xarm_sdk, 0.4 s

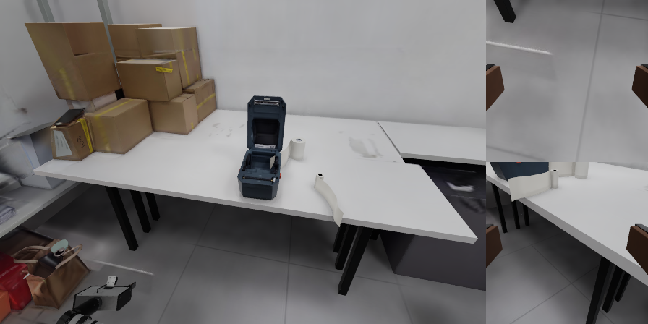R 438 -606 102, 78 59 -19, 61 -79 4, 74. L 630 461 -322, 74 1 -67, -1 -100 -2, 74. Base. Camera 124 0 534, 85 0 -52, 0 -100 0
right.set_servo_cartesian([438.1, -606.2, 101.9, 168.2, -78.5, 49.1])
right.set_gripper_position(850)
left.set_servo_cartesian([630.0, 461.4, -321.7, -178.3, -47.9, -1.6])
left.set_gripper_position(850)
base.move(0.0, 0.0, 0.0)

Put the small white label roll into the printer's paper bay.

right.set_servo_cartesian([450.8, -575.4, 131.2, 181.0, -79.8, 39.6])
left.set_servo_cartesian([629.9, 461.5, -321.8, -178.3, -47.9, -1.6])
